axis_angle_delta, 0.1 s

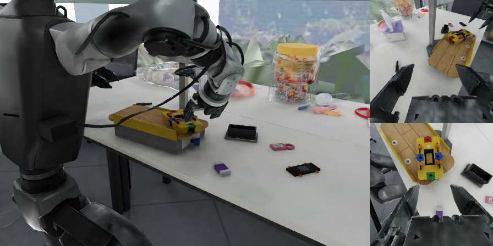R 233 -216 102, 28 56 -78, 89 -46 0, 61. L 238 115 130, 55 -69 -48, -78 -63 0, 83. Camera -289 -607 359, 71 59 -38, 64 -77 0

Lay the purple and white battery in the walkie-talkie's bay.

right position: -0.9 -2.7 -0.9; rotation: -0.68 0.53 -0.51 2.7; gripper: 6.0
left position: 0.0 0.0 0.0; gripper: 8.4
